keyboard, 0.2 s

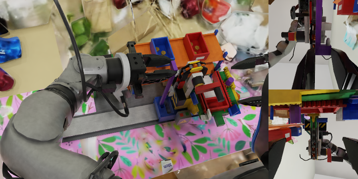R 289 577 317, -93 36 -3, 3 0 -100, 80. L 118 506 306, 95 18 24, -24 0 97, 21. Camera 715, 9 89 45, 100 -10 0

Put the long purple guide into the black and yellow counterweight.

L> d2 f1 x12
